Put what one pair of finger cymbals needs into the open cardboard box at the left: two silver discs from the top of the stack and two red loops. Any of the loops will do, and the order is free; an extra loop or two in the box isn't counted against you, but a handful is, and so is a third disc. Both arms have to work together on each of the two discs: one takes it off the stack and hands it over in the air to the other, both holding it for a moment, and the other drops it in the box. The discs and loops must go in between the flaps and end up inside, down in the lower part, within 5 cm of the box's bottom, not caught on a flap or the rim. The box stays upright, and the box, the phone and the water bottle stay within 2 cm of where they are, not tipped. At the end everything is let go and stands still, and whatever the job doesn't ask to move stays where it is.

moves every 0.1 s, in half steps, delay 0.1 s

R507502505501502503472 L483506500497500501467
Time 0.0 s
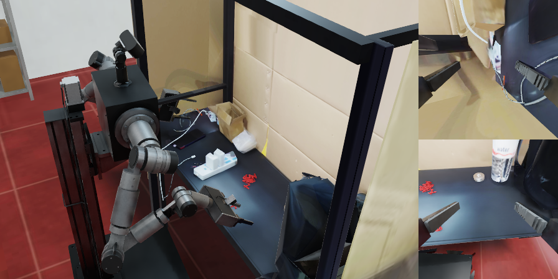C534 R537788548574560531537502407092e429771490 L487788739587536533465593488092e349761732

R512508502499506508471 L466506500495502502467
R526508512500512513481 L437516498489504507477
R535510520498516516493 L413524497486506510490
R553512535500524523500 L391532489482506513500
R566512546501530530500 L378534484480506514500
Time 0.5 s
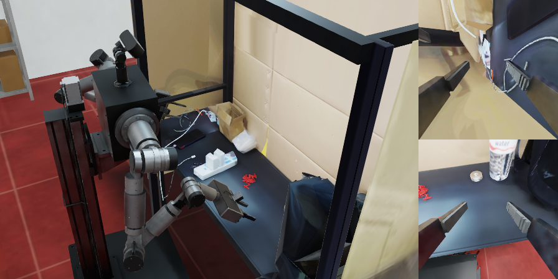C534 R545790553568570521524506403065e449780509 L469793738585545526460589478060e334746727

R574508560501532532500 L372536476479504516500
R577510563499534536500 L372534471479502516500
R575508567497536535500 L378530461478500518500
R573508568497536535500 L382530451480500520500e464404403
R569508560497536535500 L388530441482500519500
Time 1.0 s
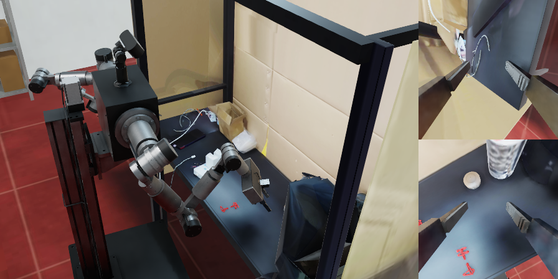C534 R565793571547588502489508401065e488775546 L436802729577562514447575462059e317719704

R570508552500536534500 L392530434480496518500
R568510536503534533500 L404532419482496519500
R566510523503532533500 L415534408482498519500e505444425
R556512510503526527500 L439536394482500519500e504462456
R545514504505522521500 L458540384483502517500
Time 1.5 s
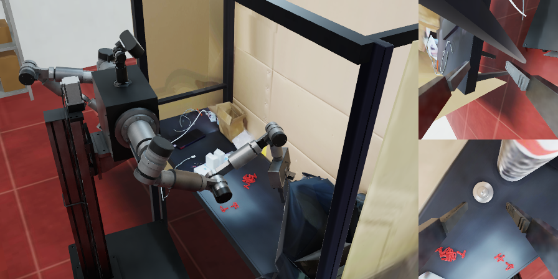C534 R583794581519598494459502409065e511754561 L413811706565576504437557447059e314705691

R526526499503514514500 L489534381482502513500
R512532496501506509500 L513532379481504510500
R500526496500502506500 L536526381480508507500
R498510495 L551524387480510507500e522638583
R496506494 L566518392479510505500e539654544
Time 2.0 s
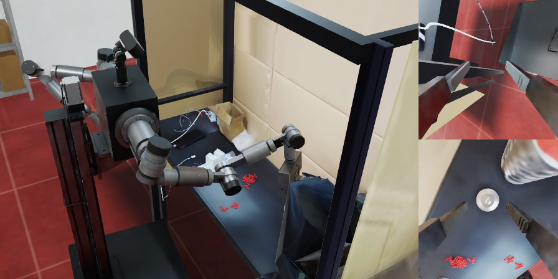C534 R587800581512599494453500412065e518747560 L417820674556581487430539440059e317721706

R496506494 L578514395475508504500
R496506494 L588506403475510504500
R497504497 L593498407475512504500
L597486412473512503500
L601476418471512502500e610620464
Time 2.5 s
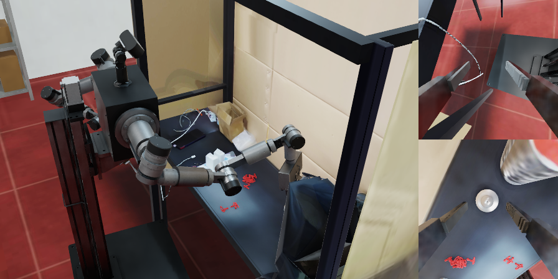C534 R587800581512599494453500412065e518747560 L438821647550578462423520439059e337759708

L602462427473514505500e622608454
L604450434472514507500
L607440442474512505500
L607436448477510504500e651558452
L611434454480506503500e643538436
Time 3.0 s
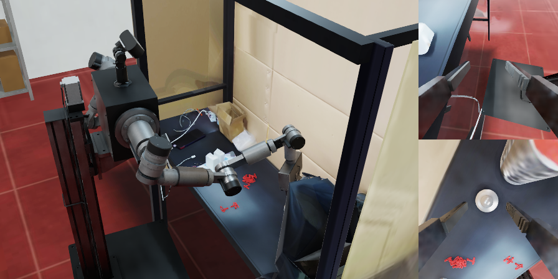C534 R587800580512599494453500412065e518747560 L463808629539569438416499446059e373782699

L611432454482504502500
L615440460489498500500
L620446464494494500500
L625458468496488499500e606482433
L628470471499484497500e589474429
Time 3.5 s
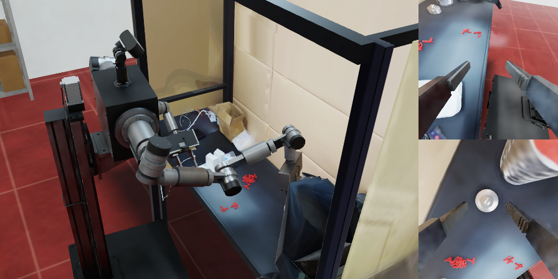C534 R587800580512599494453500412065e518747560 L494794617539563433417492444059e406784685

L630486478503480497500
L633498486506476496500
L631514498508474496500
L631522504508474496500
L616528509508476496500
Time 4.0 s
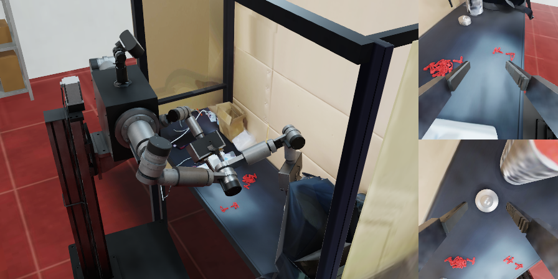C534 R587800580512599494452500412065e518747560 L528796613553565446431496428059e424778673

L600530512506480496500
L566530512503488497500e535488515
L538528508503492499500e524496526
L518518509
L506504507
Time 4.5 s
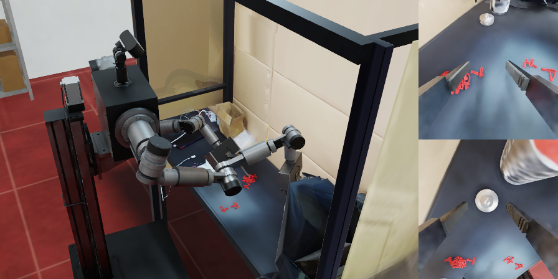C534 R587800580512599494452500412065e518747560 L543803614559566454440499420059e433773672

L502500505
L502500505
L502500505
L502500505
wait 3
R499514502 L510502497500494500486
R501528503 L517504496500486500486
R502540501 L524508494500476500493
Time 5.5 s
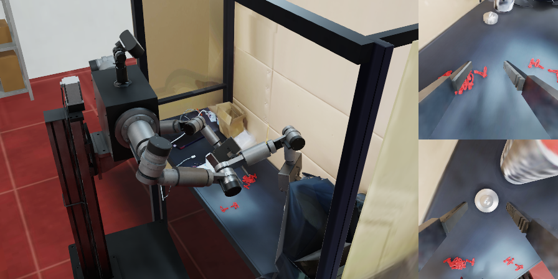C534 R587803581511599494453500412065e517748560 L545803615562566458444500417047e433773671

R500544500 L529512492500470500500e501490475
R500536500 L515522493501484498500e506500507
R500524500 L503530499503502499500
R500512500 L497526503
L499514502
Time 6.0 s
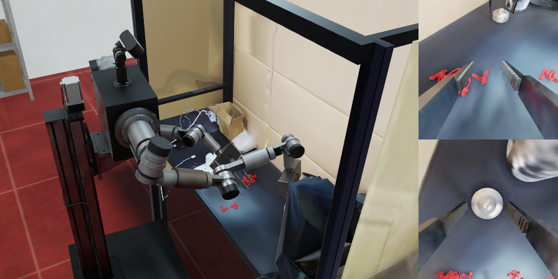C534 R587810581511599494453500412065e516750559 L548809614566566465454500411046e433772669

L500508500
Le502504511
Le504504512
hold
hold
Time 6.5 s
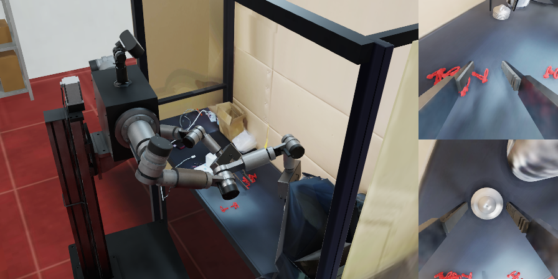C534 R587810581511599494453500412065e516750559 L548810614566566465453500411046e434772671

hold
L496504499500500500477
R500502500 L493510497500500500477
L494512498500500500486
L498514499
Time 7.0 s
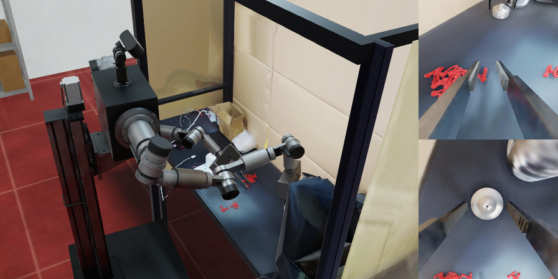C534 R587811581511599494453500412065e516750559 L548811613566566465453500412025e433773671

L500512500
L500508500
L500506500e503502514
L500506500e505504515
hold
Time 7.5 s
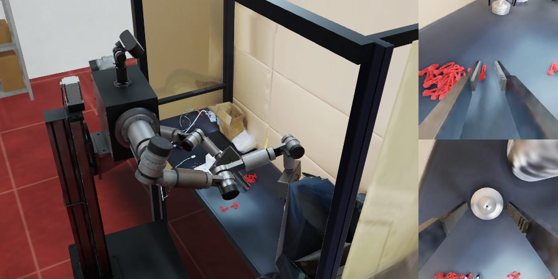C534 R587811581511599494453500412065e516750559 L548813613567566465453500412023e433773672

hold
hold
hold
R500500500500500500484 L500500500500500500477
R500500500500500500484 L500500500500500500477
R500500500500500500492 L500500500500500500487
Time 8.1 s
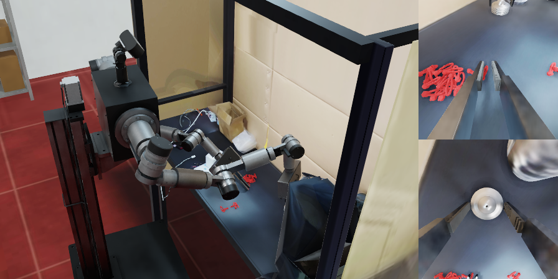C534 R587811581511599494453500412054e516750559 L548813613567566465453500412000e433773672

R500500500500500500495
R502494501500500500495 L500492500
R504488501500500500495 L500482500
R502478501500500500505 L500464506499498497500
R502470501 L498448510497496497500
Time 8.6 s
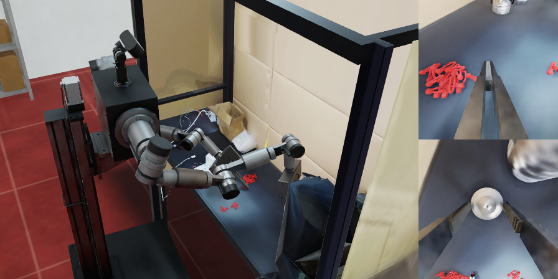C534 R587809581511599494453500412054e517749559 L548810614567566465454500411000e432774673

R502466501 L493432540489486489500
R500466500 L491416569483478483500
R500480500 L486424589479476482500
R500496500 L488428596477474481500
L488438600477474481500
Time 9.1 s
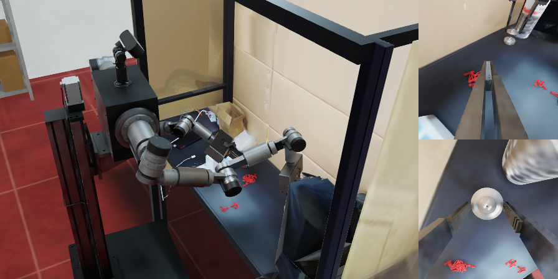C534 R587803581511599494452500412054e518747559 L545789632581550470470491405000e422779675

L489442603477474481500
L491460580483480487500
L495472554488486491500
L497488525493494495500
L498498506
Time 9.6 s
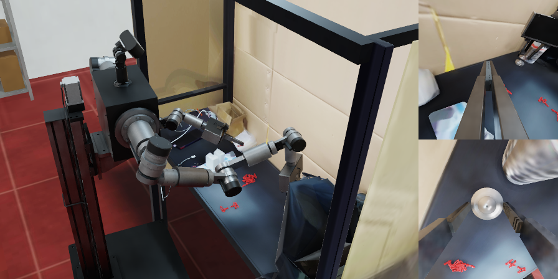C534 R587803581511599494452500412054e518747559 L544778650591536477484480403000e411783677

hold
hold
hold
R499490504 L500494517500494500500
R496482505 L497490535500488500500
R489476517505498498500 L495484564502478501500
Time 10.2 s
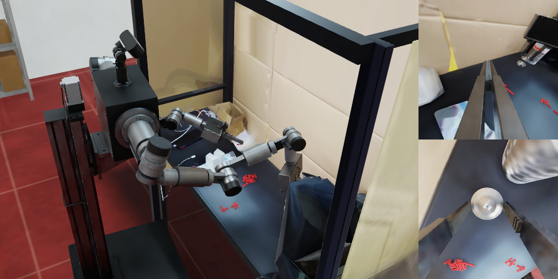C534 R587801581511599494452500412054e517747560 L544778653591536481488480403000e410782675

R482474530509498499500 L492478589504472501500
R473470543511496500500 L489474609504464501500
R470464553512494496500 L489470620504460501500
R464460561514494497500 L488472624503458503500
R460460566516494497500 L488472624503458503500
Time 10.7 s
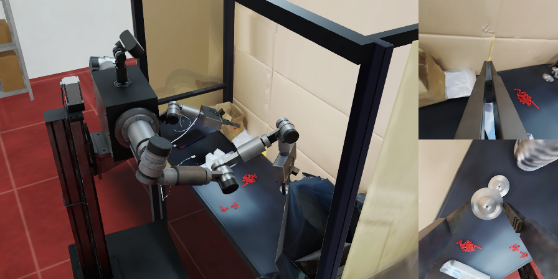C534 R580792593514599505456510411054e514747565 L541771682592538513521484404000e411780668

R460456566518492498500 L486476623504456501500e528490493
R461456564518492498500 L486480623504456501500e535494509
R463454565520492497500 L488492613506462502500
R463454563522492500500 L491500599506464502500
R464452561523490500500 L497518559504478501500
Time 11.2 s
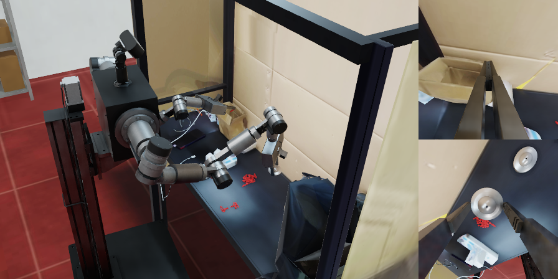C534 R570780610514596523463527411054e508747571 L538768714579539548556488418000e417778666

R465448559523490500500 L504530523503492499500e497516542
R467448560523490500500 L504522508e495520547
R467446558525490501500 L500504504
R468446556527488502500 L500498500500500500540
R468446556525488501500 L500500500498500499540
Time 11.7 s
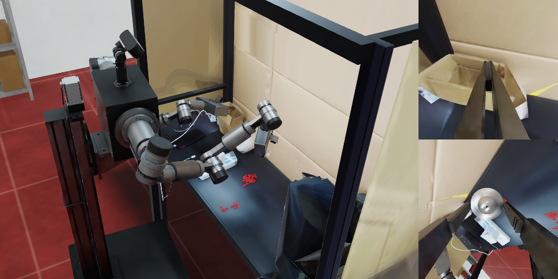C534 R561766625510588546471547416054e504745576 L538773717577538551559489420008e418779671

R468444556525490501500 L500500500500500500537e502504518
R469444555528490500500 L500500500500500500524e503506520
R469444555530488500500 L501484498498502499495
R469446555527488502500 L500470494498502499485
R473450550525490501500 L498462465491510495492
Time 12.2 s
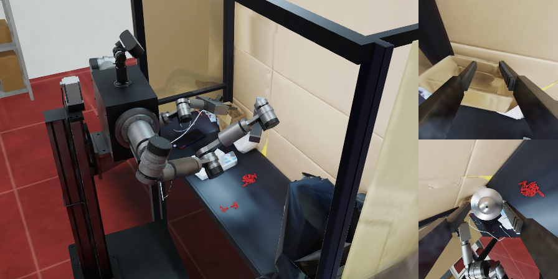C534 R552751640503574567479566428054e501742580 L538770716578538550558488420031e418779672

R474452548525490501500e495502502 L495458438485520490500
R478464541521492501500e499504497 L494460414480526486500
R483474534516492502500 L493460399476530485500e478510507
R490488526510496502500 L491460394476532485500e479510511
R494500521 L489460393476530485500
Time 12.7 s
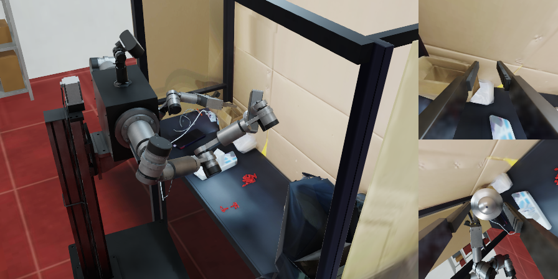C534 R547742650498562579483578439054e500742581 L537757694591534523535465413030e415780670

R498504512 L489462391476530485500
Re509510488 L489460391476532485500
Re511510487 L489460393477534487500
L487460393477534487500
L491466405479528488500
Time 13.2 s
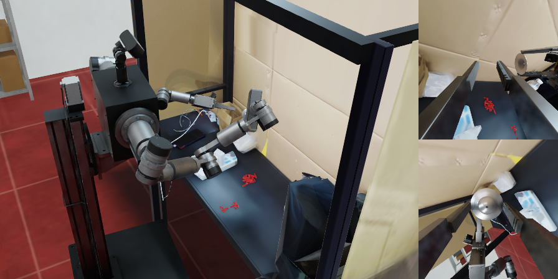C534 R547743652498561579484578439054e500743581 L534745666597521490504444417030e411781670

L493474416481524489500e487502500
L504486439488518493500
L512496462494512498500
Re507506492 L510500480
Re507506492 L502504490e501500498
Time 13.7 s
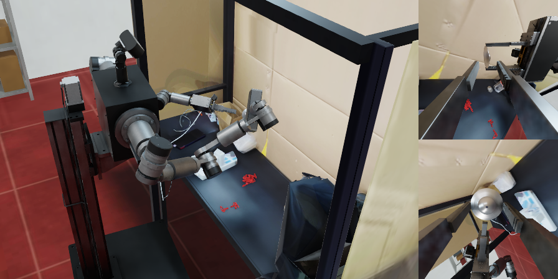C534 R547743652498561579483578439054e500743581 L535741654596513476489436424030e410781671

L498506493e497500497
L496504492
L496504494
L498506495
L500504496
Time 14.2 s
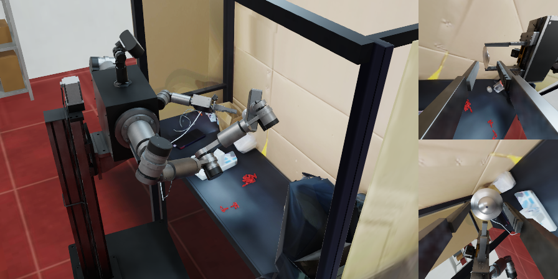C534 R547743652498561579484578439054e500744580 L535741654596513475489436424029e411781670

hold
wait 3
L510500497
L518500496
L526500495
L531500492
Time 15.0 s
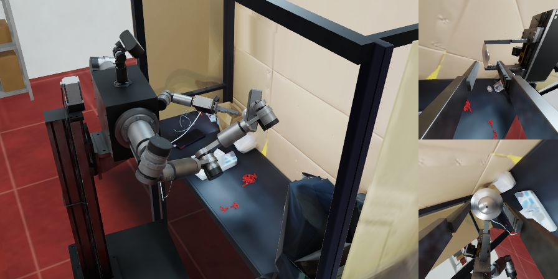C534 R547743652498561579484578439054e500744580 L538742652596514475489436424029e413781671

L528500493
L524500494
L512500496500498500470
L503500499500498500470
L500500500500500500480
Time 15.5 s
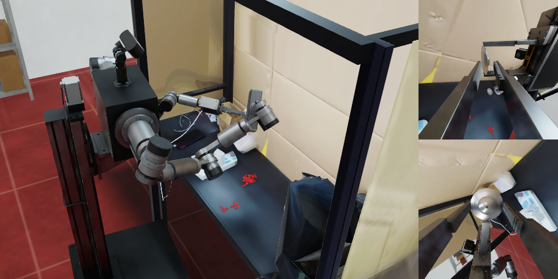C534 R547743652498561579484578439054e500744580 L543742652596514476490436424006e416779670

L500500500500500500494e504504512
hold
hold
hold
hold
